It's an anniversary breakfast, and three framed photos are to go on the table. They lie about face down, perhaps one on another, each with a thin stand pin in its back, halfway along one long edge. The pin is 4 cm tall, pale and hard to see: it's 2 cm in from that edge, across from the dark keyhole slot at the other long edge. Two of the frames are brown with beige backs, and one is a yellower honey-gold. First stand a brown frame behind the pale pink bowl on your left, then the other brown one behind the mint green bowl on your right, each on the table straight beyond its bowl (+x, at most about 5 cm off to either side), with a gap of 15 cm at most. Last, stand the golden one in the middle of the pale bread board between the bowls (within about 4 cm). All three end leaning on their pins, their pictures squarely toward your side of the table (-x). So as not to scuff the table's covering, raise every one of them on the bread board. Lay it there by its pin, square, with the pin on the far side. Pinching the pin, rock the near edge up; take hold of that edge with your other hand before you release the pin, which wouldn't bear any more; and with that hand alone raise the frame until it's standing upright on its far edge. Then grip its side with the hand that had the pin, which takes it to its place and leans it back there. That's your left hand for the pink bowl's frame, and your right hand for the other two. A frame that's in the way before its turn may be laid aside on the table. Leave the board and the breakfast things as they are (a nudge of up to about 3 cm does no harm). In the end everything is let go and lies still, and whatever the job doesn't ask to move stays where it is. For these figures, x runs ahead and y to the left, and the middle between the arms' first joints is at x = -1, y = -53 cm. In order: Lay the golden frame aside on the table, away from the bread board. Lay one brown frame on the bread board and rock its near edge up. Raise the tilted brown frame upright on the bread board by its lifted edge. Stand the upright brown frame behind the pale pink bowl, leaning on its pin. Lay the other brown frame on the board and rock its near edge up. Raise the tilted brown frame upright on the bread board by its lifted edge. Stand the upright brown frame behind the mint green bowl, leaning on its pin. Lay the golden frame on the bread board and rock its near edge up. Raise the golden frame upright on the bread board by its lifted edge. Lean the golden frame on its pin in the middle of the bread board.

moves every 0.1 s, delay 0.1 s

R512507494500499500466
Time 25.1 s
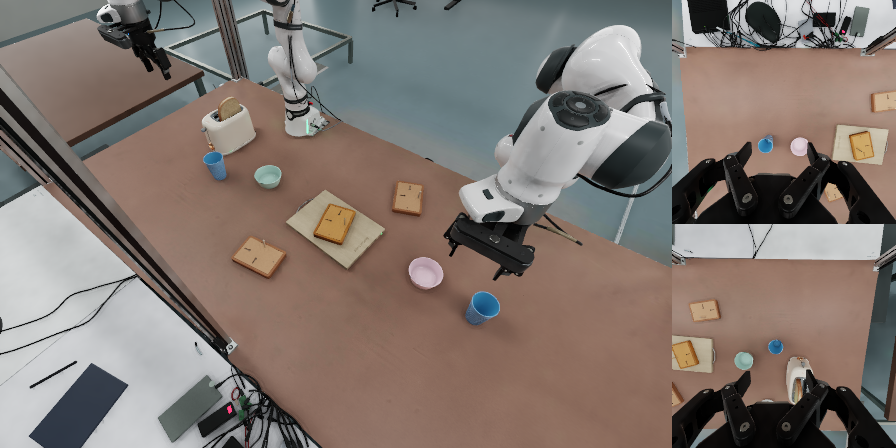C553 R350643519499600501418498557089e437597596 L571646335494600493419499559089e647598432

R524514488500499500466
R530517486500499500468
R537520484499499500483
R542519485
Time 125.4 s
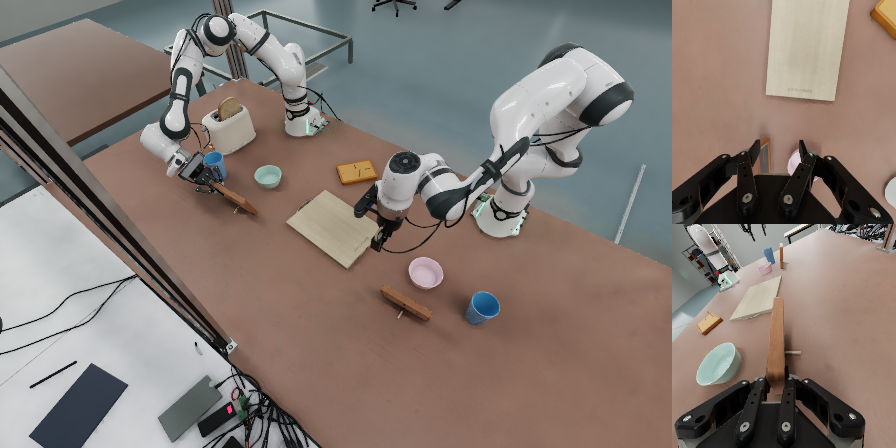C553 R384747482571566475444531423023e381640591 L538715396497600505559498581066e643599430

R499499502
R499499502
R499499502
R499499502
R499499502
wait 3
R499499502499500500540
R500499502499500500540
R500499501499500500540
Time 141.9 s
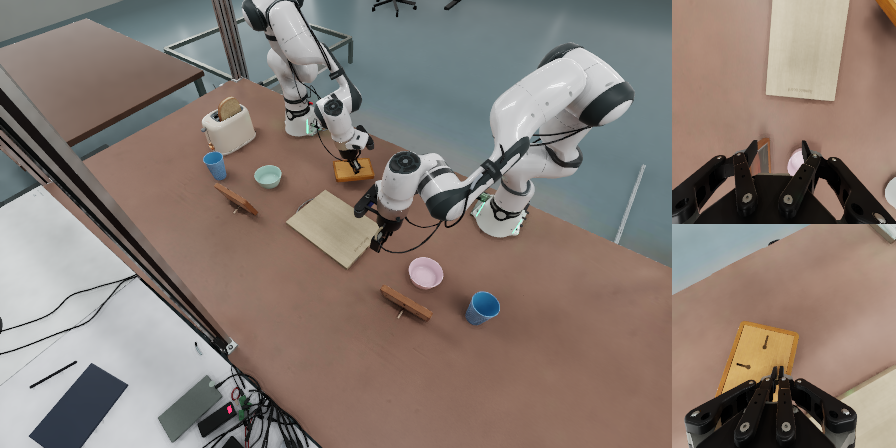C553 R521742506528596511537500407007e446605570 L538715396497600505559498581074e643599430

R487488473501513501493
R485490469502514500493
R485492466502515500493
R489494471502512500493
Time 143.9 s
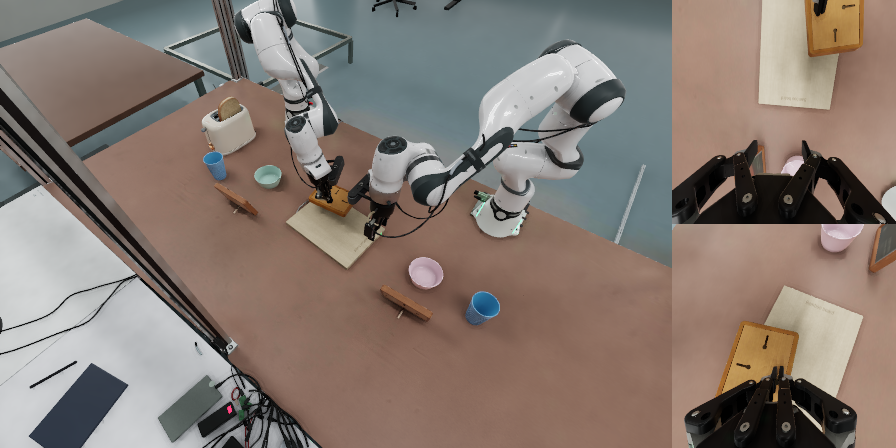C553 R493738460529595492472500404007e440613559 L534718410498600497560503580074e641599433

R499520477502507498493 L489509530489499501500
R502520483502505498493 L490508522490499502500
R505521488502503498493 L491507521491499502500
R507520491 L491507518492499503500
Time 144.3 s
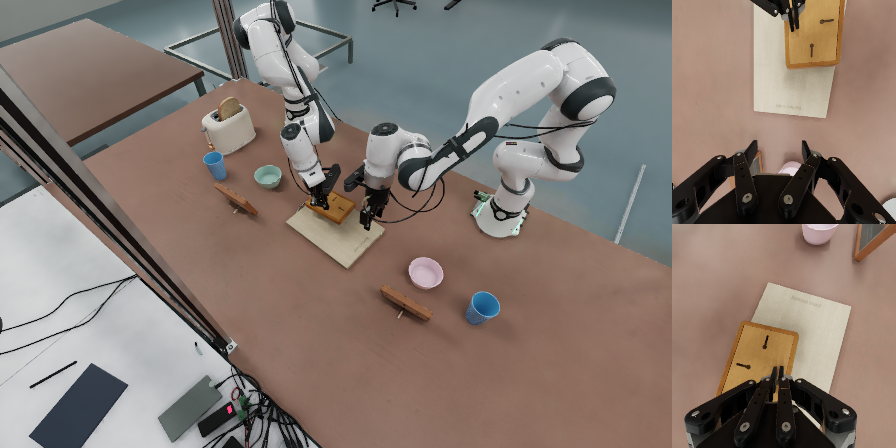C553 R490742455529595492465503406007e438617555 L531720421498599487560511579074e639599436

R508519493 L491506515493499503500
R508518493 L491506514494500503500
R508517494 L492506512495500503500
R507516494 L492505509495500503500
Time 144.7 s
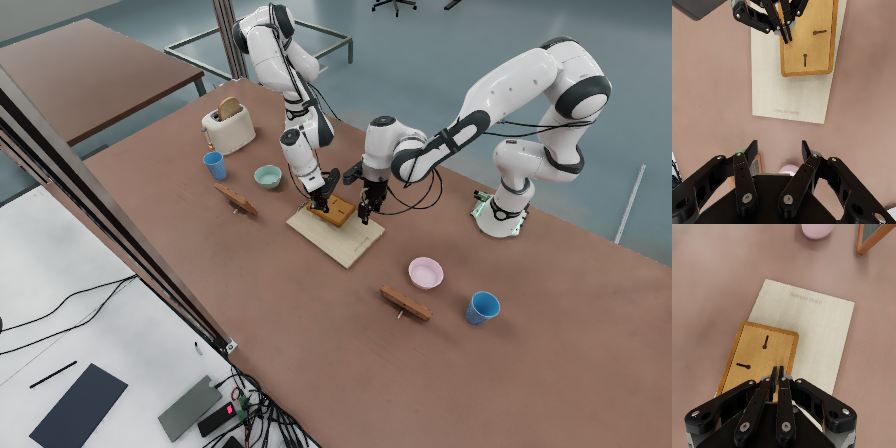C553 R490746454530595492464504407007e438619553 L530721426496598482560516578074e638599437

R507514494 L493505506496499502500
R507513494 L493505506496499502500
R507514494 L493505507497499502500
R507512494 L494505505497500502500
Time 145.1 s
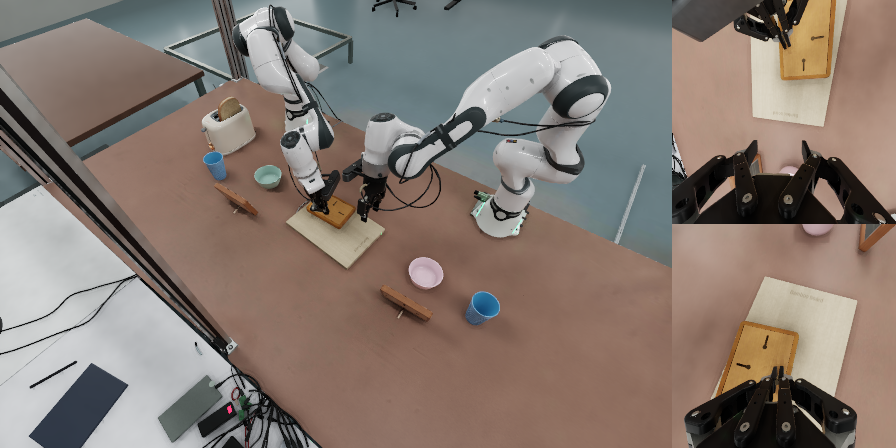C553 R490748454530595492464504407007e437620552 L529721428495598479560520578074e637599438

R507513494 L494505504
R507513494 L494505502
R507512494 L494504501
R507510495 L494504500
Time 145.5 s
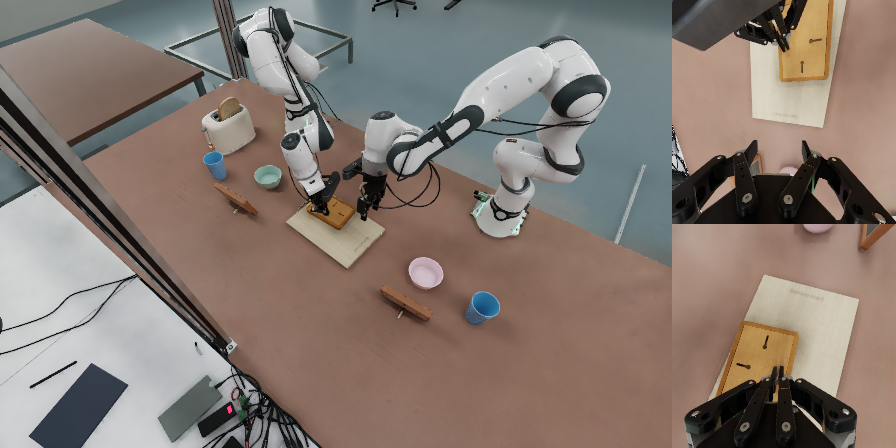C553 R490749454530595492464504407007e437620551 L529722429495597478560521577074e637599439

R507509495 L494504500
R507508495 L494504500
R507508495 L494504501
R507508495 L495505502
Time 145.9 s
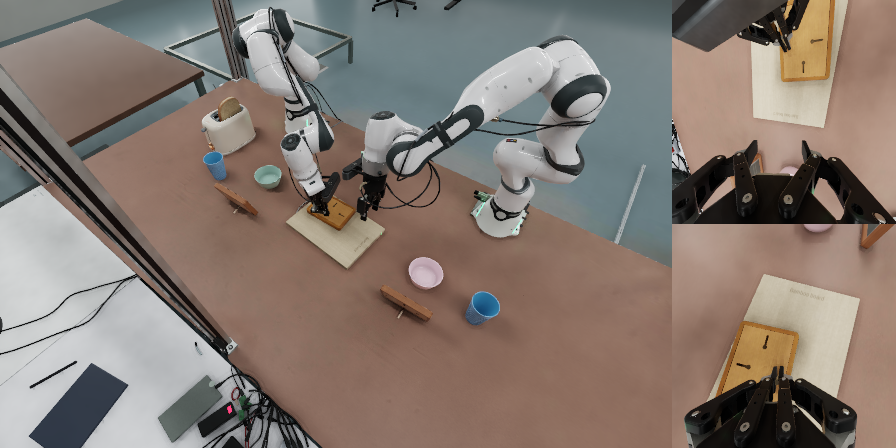C553 R490750454530595492464504407007e437621551 L529722429494597477560522577074e637599439

R506508495 L496505503
R506507496 L497505502
R504505497 L497505502
R502503498 L497504502
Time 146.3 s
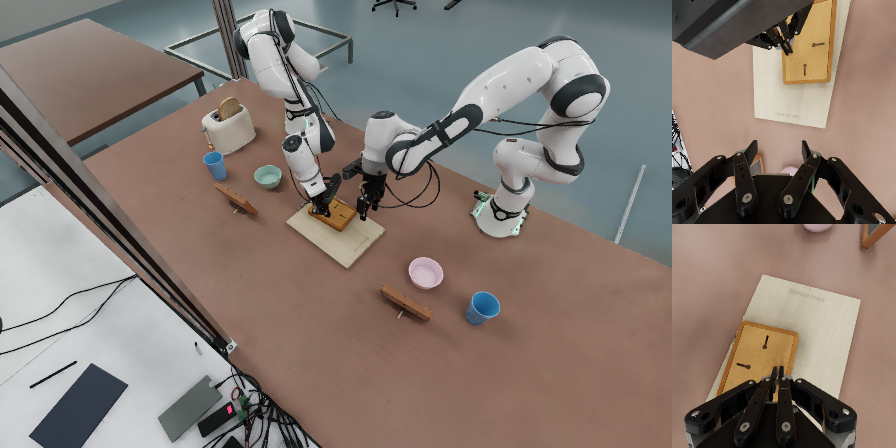C553 R492751453530595492464503407008e438622550 L529722429494597476560523577074e637599439

R501503499 L497504502
R501503499 L497504502
R501503499 L497504502
R501503499 L497504502
R501503500 L497504502
R500503500 L497504503
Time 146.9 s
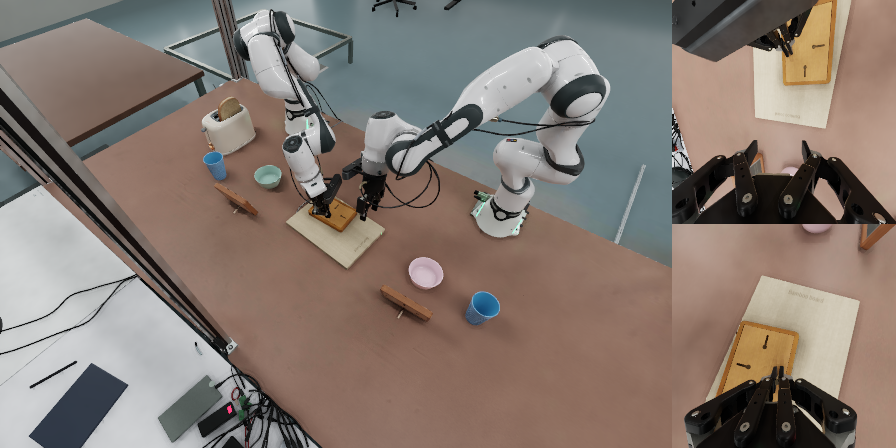C553 R492751453530595492464503407008e438622549 L528722428494597476560523577074e637599438

R500503501 L498504503
R500503501 L498503502
R500503501 L498501501
R500503501 L498500501
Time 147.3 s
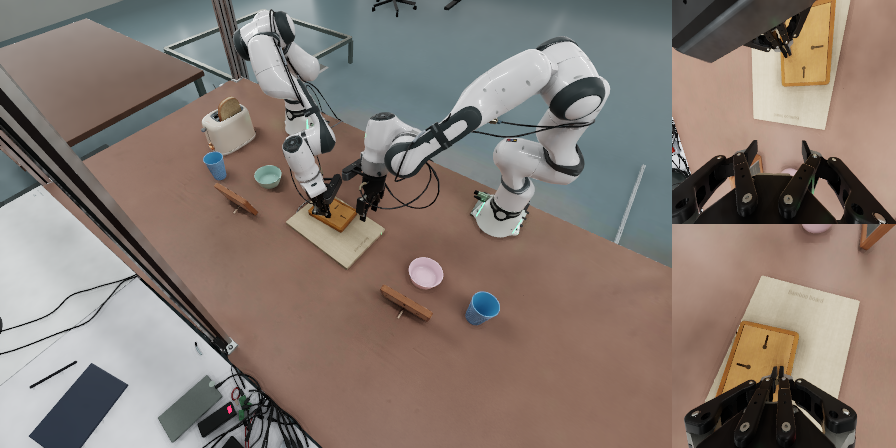C553 R492751453530595492464503407008e438622549 L528723429494597477560522577074e636600437

R500503501 L498499501
R500503501 L498498501
R500503501 L498498500
R500503501 L498498500
R500503501 L498498500
R500503501 L498498500
R500503501 L498498500
R500502501 L498498500
R500502500502500498493 L498498500
R499501499505500497493 L498499500
R499500498508500494493
R498499497512500491493
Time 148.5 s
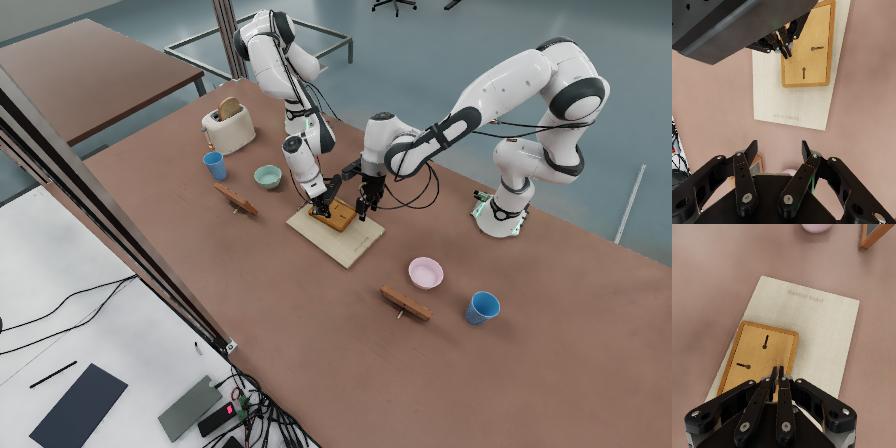C553 R492751452530595493464505407008e437623549 L528723429493597477559522577074e636600437

R498499497513500489493 L497504515497500502500
R498498497514500487493 L495507529493500504500
R499499498511499488493 L495508534493500504500
R499499498511498487493 L496510542492501506500
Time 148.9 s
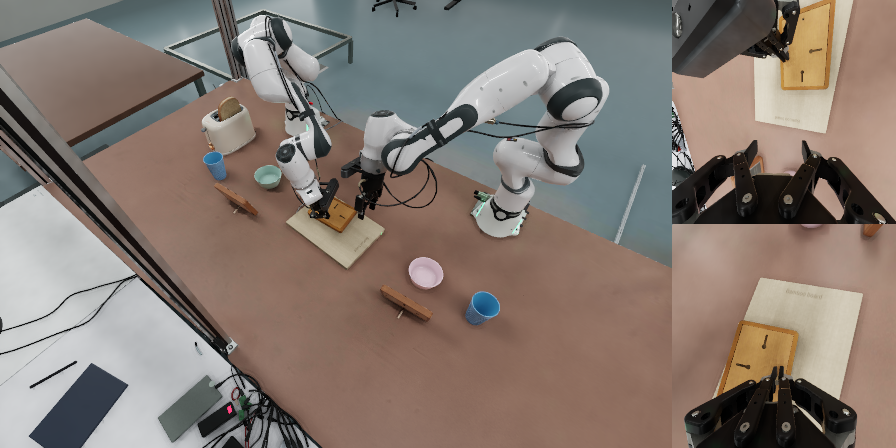C553 R490750451536593504463518409008e435628546 L526723435490596472558528576074e635600438

R500499498511498487493 L498511541490501507500
R500499499509498488493 L500510532490501506500
R500499499510498488493 L502511535490501507500
R500499499510498487493 L503511535489501508500
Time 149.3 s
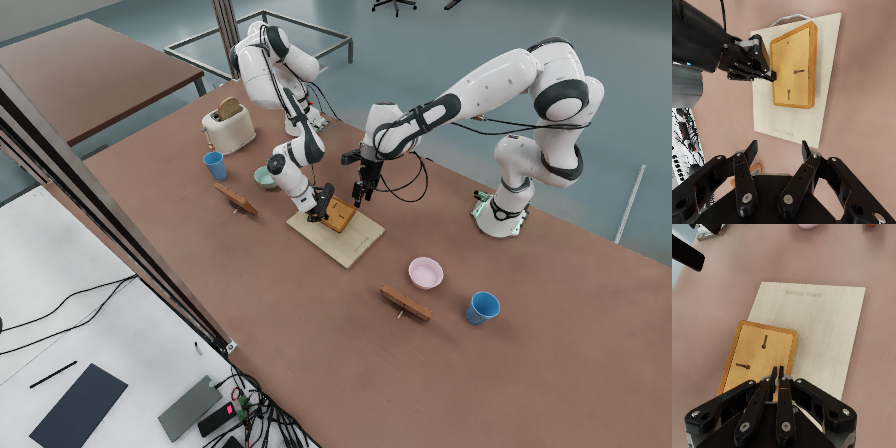C553 R490750450542590513464529412008e432633543 L523726447482591464557540572074e631601440

R501499499509498488493 L503510530490500508500
R501499499508498487493 L504511533489500509500
R501499499508498488493 L504511535488501511500
R502499500507498488493 L504510530490501510500
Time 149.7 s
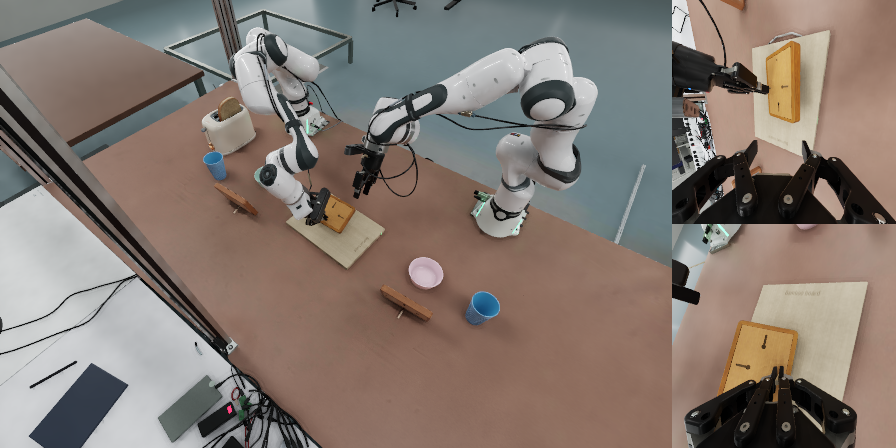C553 R489750449548586520465540415008e431639540 L522728459471584455552554566074e626603442

R502499500506498489493 L505510534489501511500
R502499500506498489493 L505510535488502513500
R503499500504498490493 L504507524490501510500
R503499501503498491493 L502509526489501512500
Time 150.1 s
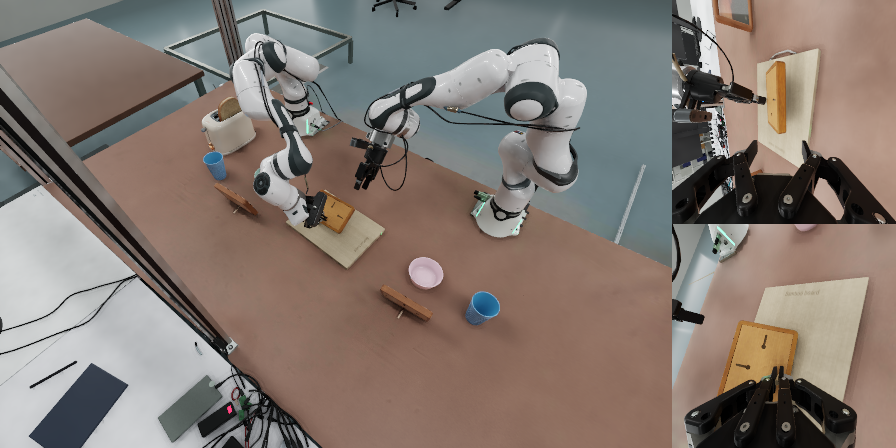C553 R488750449552582526467547418008e430644538 L523731471459575447546567559074e621606446

R503499501503497491493 L498509525487501514500
R504499501502497492493 L489512511485501515500
R504499502501497493493 L483516500484501514500
R504499502500497494493 L479519484487500510500
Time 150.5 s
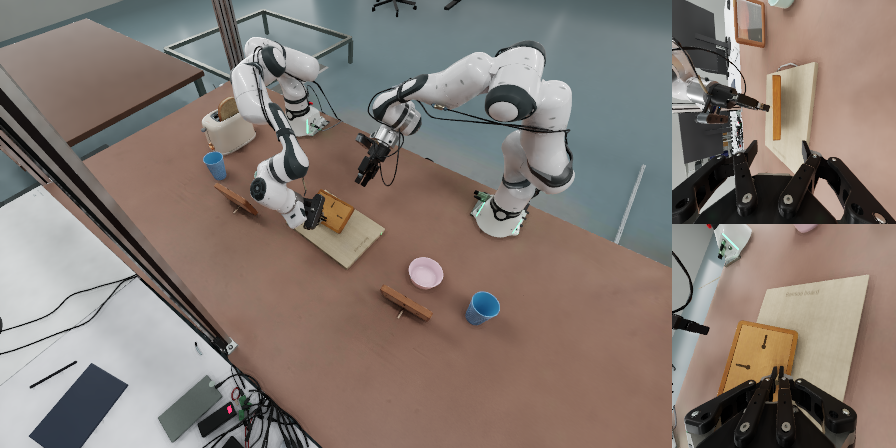C553 R488750449554579528468550420008e429646536 L521733476447559439535581547074e613611451

R504499502499498495493 L477520473489499507500
R504499502499498495493 L477518469493498503500
R504499502499498495493 L479514470495498502500
R504499502499498495493 L482510475497498501500
